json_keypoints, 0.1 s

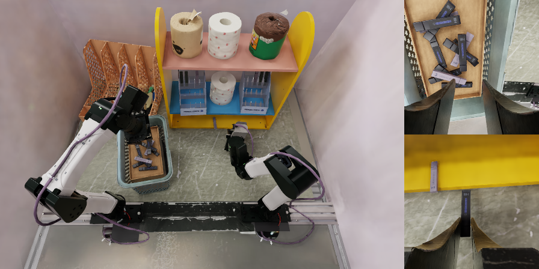R 340 -177 55, 95 1 -31, -2 -100 -9, 12. L 215 173 250, 39 -10 -92, 16 -97 17, 36. Camera -178 -8 951, 51 -3 -86, -1 -100 3
{"right": {"points": [225.6, -177.7, 92.1, 340.0, -160.7, 56.3, 339.3, -193.0, 53.3]}, "left": {"points": [168.7, 184.8, 359.9, 219.8, 146.1, 254.8, 210.7, 200.1, 245.2]}}

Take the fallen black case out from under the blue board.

{"right": {"points": [189.2, -179.6, 96.8, 301.6, -199.2, 58.2, 295.6, -218.1, 55.5]}, "left": {"points": [168.6, 185.1, 359.9, 219.7, 146.8, 254.6, 210.7, 199.9, 245.2]}}
